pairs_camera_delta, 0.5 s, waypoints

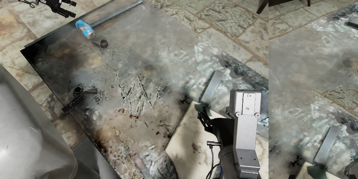R 225 60 489, 19 -47 86, 98 6 -19, 70. L -239 -311 716, 83 20 52, 10 87 -49, 61. Camera 689, 0 -50 -86

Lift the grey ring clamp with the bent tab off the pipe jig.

R: position x=-110 y=-29 z=+29 rotation rx=-27.1 ry=-13.1 rz=-27.9 | L: position x=+50 y=+41 z=+11 rotation rx=-1.2 ry=+12.4 rz=+15.9 grip=-15
